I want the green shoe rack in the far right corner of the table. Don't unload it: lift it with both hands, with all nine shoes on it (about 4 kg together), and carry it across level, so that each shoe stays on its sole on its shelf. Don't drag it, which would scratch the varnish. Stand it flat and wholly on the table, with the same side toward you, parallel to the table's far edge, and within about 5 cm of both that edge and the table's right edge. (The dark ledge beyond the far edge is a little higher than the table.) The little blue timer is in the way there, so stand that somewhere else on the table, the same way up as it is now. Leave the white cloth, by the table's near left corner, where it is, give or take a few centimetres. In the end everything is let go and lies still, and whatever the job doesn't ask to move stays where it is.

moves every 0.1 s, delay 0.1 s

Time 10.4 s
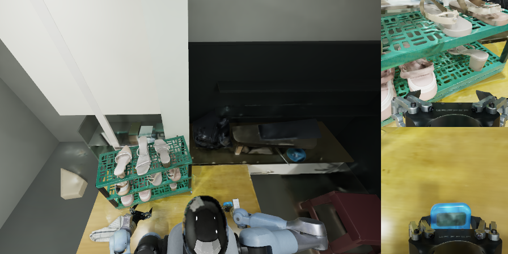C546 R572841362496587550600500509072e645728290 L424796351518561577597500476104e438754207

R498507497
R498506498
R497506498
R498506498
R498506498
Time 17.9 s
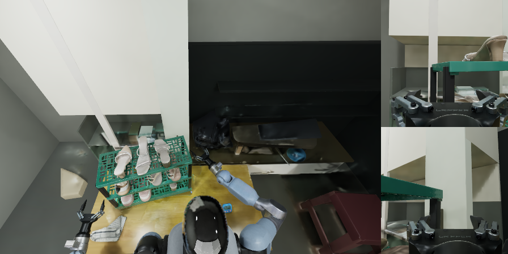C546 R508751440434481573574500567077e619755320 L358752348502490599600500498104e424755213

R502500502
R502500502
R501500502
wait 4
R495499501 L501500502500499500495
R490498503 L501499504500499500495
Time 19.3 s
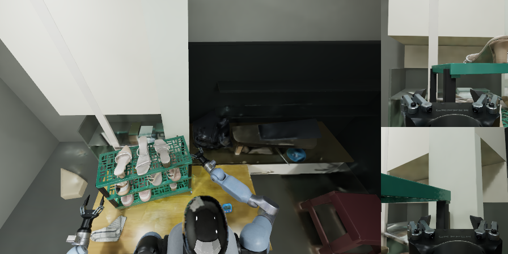C546 R495749444434481573574501567074e611757326 L358751354501490599600499498081e422756216

R479497515500500499491e477508512 L504497522500500501486
R490497512500501500494 L504497516500500500491
R492498511500500500488 L503498514500500500488
R493497511500500500489 L502498514500500500490
R493497510500500500492 L503498513500501500493
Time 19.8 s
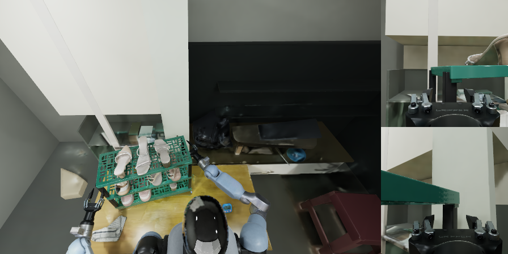C546 R486748450434481573574500567059e601760332 L358749362501490599600500499058e418757220

R495498508 L502499510
R497499505 L500501507
R497499504500501500485 L500501505500500500485
R497499504500500500485 L500501505500499500485
R496498504500500500489 L500500506500499500489
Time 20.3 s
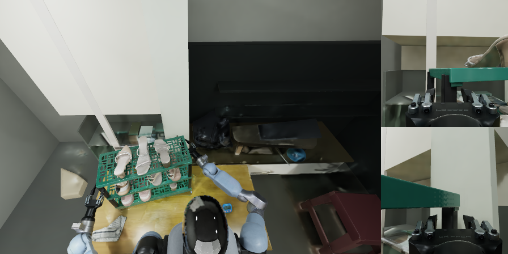C546 R484746453434481573574500567046e598759334 L359748366502489599600500498046e415758222

R497499505 L502499506
R497499504 L502499506
R499499503500500500475 L502500504499500501474
R500500502500500499475 L501500502499500501475
R499500501500500500473 L501500501500500500473
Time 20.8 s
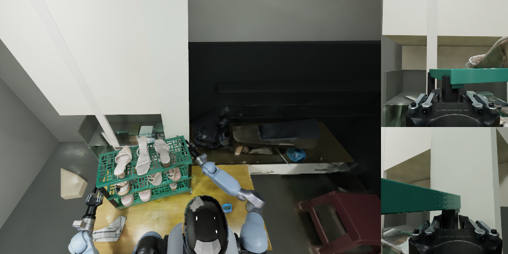C546 R482746454434481573574500567030e597759335 L359748369501490599600500499029e415758223

R500500500500500500479 L499500500500500500481
R500500500500500500473 L499500500500500500476
R500500500500500500473 L499500500500500500476
R500500500500500500473 L499500500500500500476
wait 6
R500497500 L499498500
R500495500 L499495500
R500488500 L499489500
R500481500 L499483499
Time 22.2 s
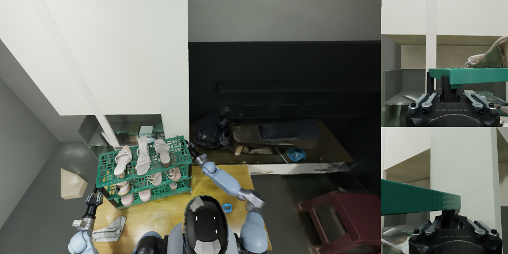C546 R482746455434482573574500567028e597759336 L359748369502491600600500498025e414758223

R500472499 L499475499
R500463499503500500490 L499467500503500500490
R501456499504500501490 L499462500505500501490
R501451500505500503490 L500458500506500502490
R502451500506500504490e499497504 L501459501506500502490
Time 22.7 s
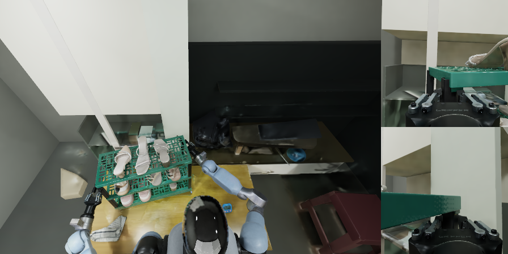C546 R482744454433488574574500567028e598757337 L358746368502495600600497498025e413756222

R503454501506500504490e498498503 L502461501507500502490
R504460501506500504490 L502468501507500502490
R503466500506501504490 L502473500506500502490
R502468500506501503490 L501473500506500502490
R502468500506500503490 L501473500506500502490
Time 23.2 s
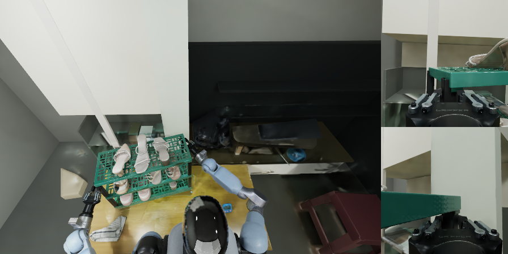C546 R482740454433488574574500567028e598757337 L359742369501495600600497499025e412755222

R502467500505500504490 L501474500506500502490
R502467500505500504490 L501473500506500502490
R502471500505500503490 L502478500505500502490
R502481501503501502490 L502482501504500502490
R500500500500500500490 L500500500500500500490
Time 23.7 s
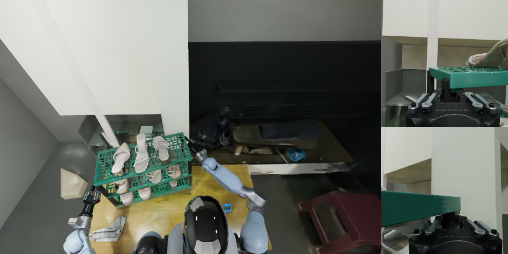C546 R482735454434484573574499567028e598756337 L359740368501494600600497499025e412755222

R500500500 L500500500
R500505500 L500507500
R500503500 L500503500
hold
R500497500 L500495500
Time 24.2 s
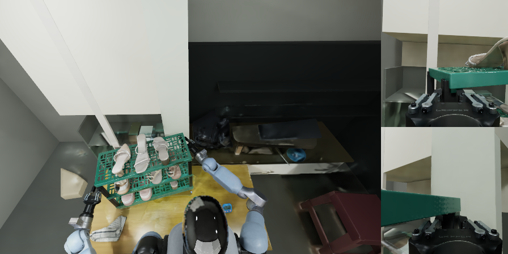C546 R482737454433485573574499567028e598756337 L359743369501495600600496499025e413756222

R500496500 L500494500
R500497500 L500495500
R500498500 L500496500
L500497500
L500497500
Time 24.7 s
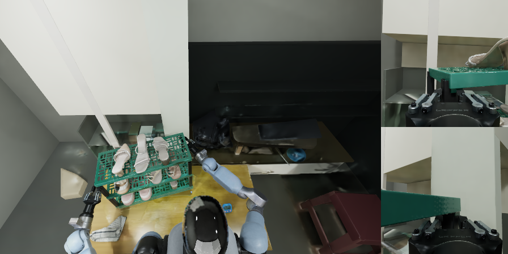C546 R482736454434485573574499567028e598756337 L359742369501494600600497499025e413756222

hold
hold
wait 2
R501498500 L500496500
R501496500500500501490 L500493500
R501494500 L500489500500500501490
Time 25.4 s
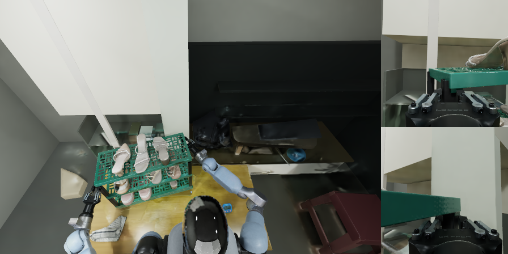C546 R482736454433484573574500567028e598756337 L359741368501493600600497499025e413756222

R501494500500501501490 L500489500
R501494500 L500491500499500501490
R501495500500500501490 L500494501
R501496500 L500496501
R500497500
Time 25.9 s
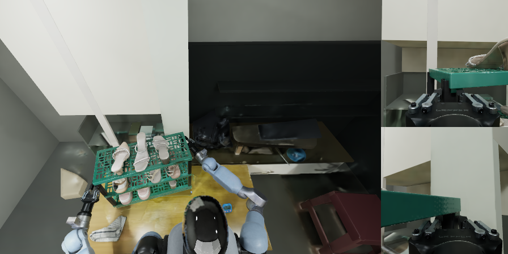C546 R482734454434483573574501567028e598756337 L359736368501493600600499499025e412755222

R500498500 L500498500499500501490
R500498500 L500497500
R500497500500501501490 L500495500
R500497500 L500497501
hold
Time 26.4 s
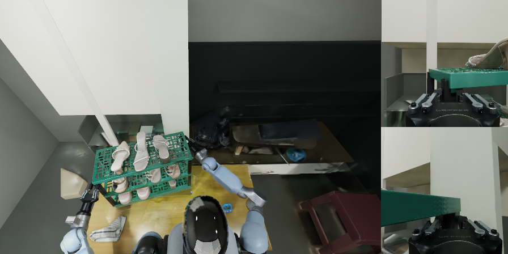C546 R482733454434483573574502567028e598756337 L359734368501493600600500499025e411754222

L500503501
L500503500
L500503500
L500503500
hold
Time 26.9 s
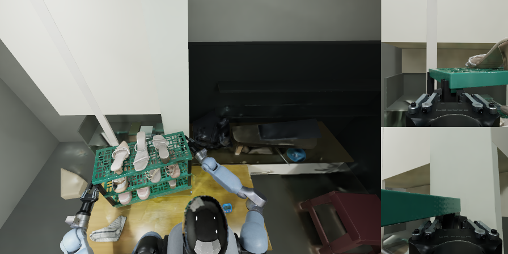C546 R482732454435482574574502567027e598756337 L359734368501494600600500499025e411754221

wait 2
R504501500 L503501501
R507501500 L507501501
R516502501 L516502501
R523503501 L523503502
R532503501 L530503504500501500490
R537501500501501500490 L534502505
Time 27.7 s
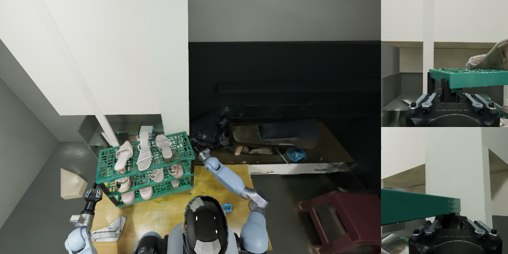C546 R489733455434483574574502567028e602756335 L365734370501494600600499499025e414755220

R531500500e514503486 L529501504500502501490
R531501499500502500490e512504485 L529501504
R534502499 L531501505501502500490
R540502499500502500490 L536502506
R526501500 L524501504
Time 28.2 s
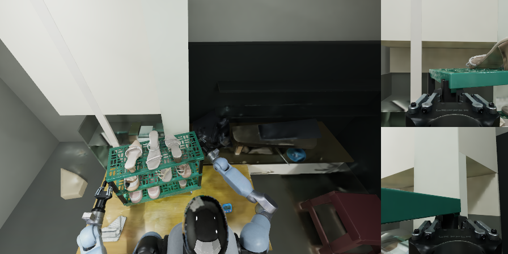C546 R505733455436482575576501565028e610756329 L379735373503494600600499497025e417756218

R526500500500502501490 L524498504501502501490
R531500498 L527498506
R541500499500502501490 L537499507501503501490
R530497500e509501487 L527499505
R529498499500502501490e507503487 L526499505
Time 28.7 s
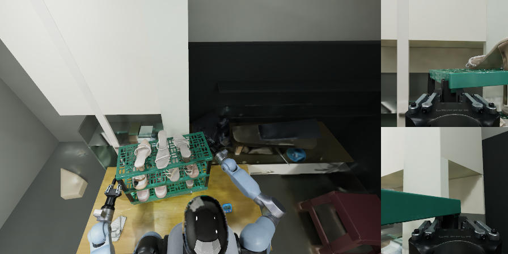C546 R519734455438482576577502563028e618754322 L392735376506494600600500494025e420757218

R534499499500503501490 L530499506500502500490
R541499499 L537499507500503500490
R530498500 L528499505e507509504
R531497500500502500490 L529498505501502500490e508510504
R535499499500503501490 L531498506501502500490
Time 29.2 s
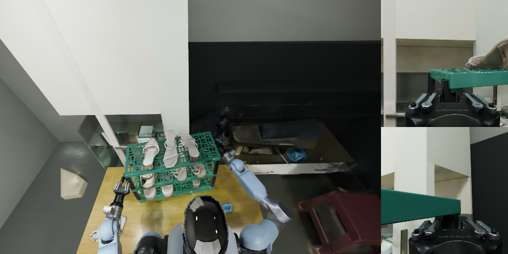C546 R533733455440482578579502561028e623753316 L404735379508494600600500492025e421759219

R542499498500503501490e511498483 L539499507501503500490
R530498500e506500489 L529498505501503501490
R530498500500502501490 L529498504501503501490
R536500499 L533497506
R544499499501503501490 L541497507501503500490
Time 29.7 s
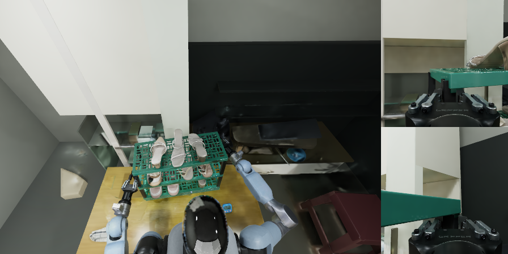C546 R548734454442482580581502559028e627752311 L416735382511494599599500489025e421761221

R532498500 L531496504502503500490
R531499500 L530496504502503500490
R537500499499502501490 L535495506502503501490
R545498499500503501490e507497486 L542494506502504500490
R532497500501503501490e503501491 L531493503502503500490
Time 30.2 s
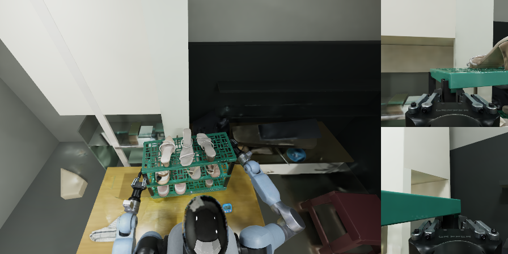C546 R563734454444482581582501557028e632748306 L429736386513494599599500487025e421764224

R532499500500503501490 L531494503502503501490
R538501499 L536494505502503501490
R546498498500503501490 L544493506502504500490e504515518
R534496499501503501490 L533492503502503500490e505513513
R533496499501503501490e502499493 L532491502502503500490
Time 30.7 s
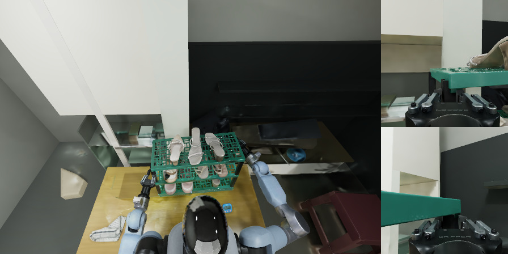C546 R579734454447482583584501554028e634747302 L442737390516495599599500484025e420768230

R538498498 L536491504502503501490
R544498498500503501490 L543492505502504500490
R533498499 L532492502502503500490
R532497499 L532490501503503500490
R538496498500502502490 L537489503503503500490
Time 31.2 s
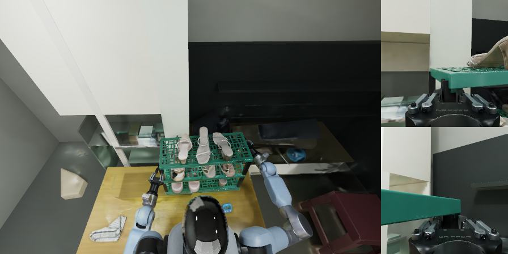C546 R593734453449482584585501552028e636746299 L455737393519495598598500481025e420773237

R545494497500503501490 L543489504503504500490
R533494498e501499496 L532489501503503500490
R532498498501503501490e499502498 L532492501503503500490
R537502498500503502490 L536494503502503500490
R540502498 L539495503502503500490
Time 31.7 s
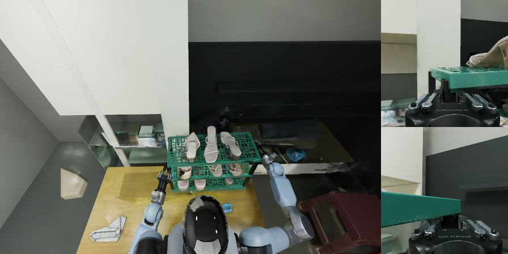C546 R607734453452481586587501549028e636745299 L468737397521495598598501479025e422778246

R541502498 L540497502502503499490
R540501499 L540497502503503499490
R529500499501502501490 L529495500503502500490
R521504500 L522499498503502500490
R518507500 L520502498503501500490
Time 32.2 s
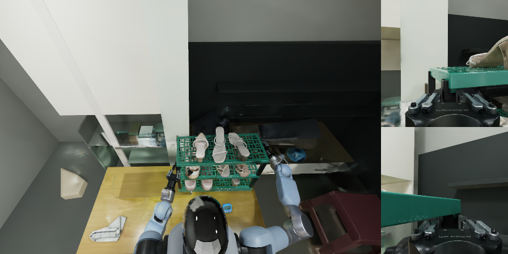C546 R622738453453482586588501548028e636745301 L481741400524495597597500476025e427782253

R516506500 L517500498
R512508499 L513501497
R508506499 L510499497503501499490
R507505499 L509498496503501499490
R506506500e496505502 L509498496503501500490e497499499
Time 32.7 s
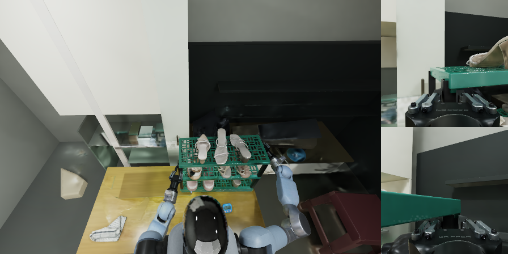C546 R625743454454481587588501547028e634746302 L485746400524495597597500476025e428783252

R506505500e496505502 L508498496503501500490e497498499
R506506499 L508500496
R506507498 L508501496
R506509498 L508504497
R506512498 L508506497
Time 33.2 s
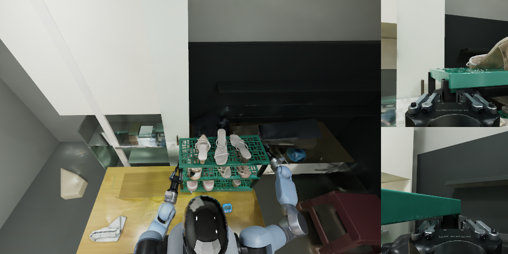C546 R625744454453480586588500548028e633748304 L485747400524492597597500476025e426782251

R506513498 L508507497
R506514499497500502490 L508508497
R506515499497500502490 L508509497
R506514498497501501490 L508509497
R506514498496501501490 L508509497
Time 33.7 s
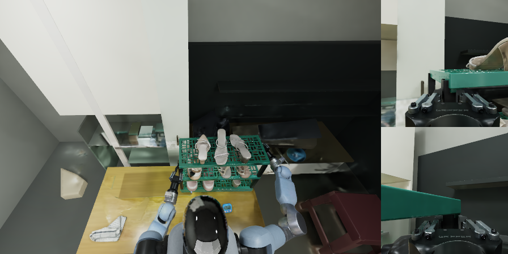C546 R625744454453478586588499548028e632749304 L485746400524491597597500476025e426782251

R506514498496501501490 L508509497
R506514498496500501490 L508509497
R506514498496501501490 L508509497
R506514499496501501490 L508509497
R506514499497501501490 L508509497
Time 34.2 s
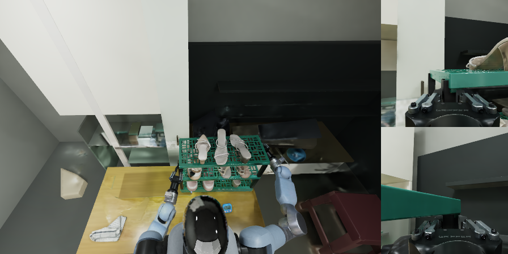C546 R625744454453478586588500548028e632749304 L485746400524491597597500476025e426782251

R506514499497501500490 L508509497
R506514499496501500490 L508509497
R506514499496501500490 L508509497
R506514499496501500490 L508509497
R506514498497501500490 L508510497
R506515498497501500490 L508510497
R506517498497501500514 L508512496498501502515
R506519498496501500514 L507514496498501502515
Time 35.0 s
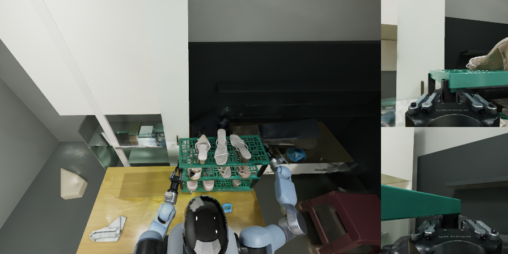C546 R625744454453478586588500548028e632749304 L485746400524490597597500476025e426781251

R508522493496501501532 L506516493498501502534
R506524489496499501524 L506518490497501502525
R509527480495499500520 L504520481497501502521
R514529474495500500509 L501521474497501502510
R519530471495500499500 L499522470496501502505
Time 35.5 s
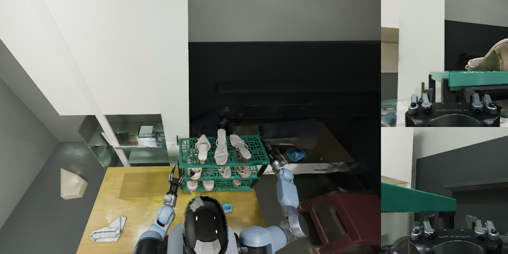C546 R630745449455476586589500547063e633749301 L483747395524488596597500476062e424778245

R518529475495499500500 L499521471496501502500
R516526482494499500500 L501520479496501502500
R516525486494500500500 L502520484495501503500
R516523488495500500500 L503519486496501503500
R516524489495500500500 L503518487497500502500e502491484
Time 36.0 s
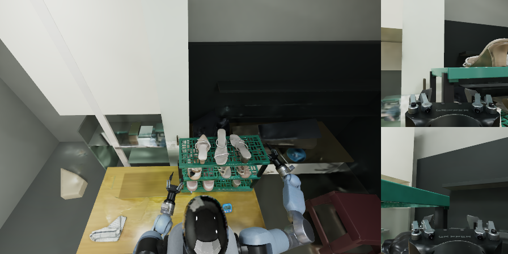C546 R638747440454477586588499547065e636747295 L481748385524489596597500475065e419770234

R513523491495500501500 L503519490496500502500e504493486
R511521492495500501500 L504518491496501502500
R508520494495500500500 L505516493496501502500
R507520494495500500500 L506517493496501502500
R506520494495499501500e498504499 L506517494496501501500
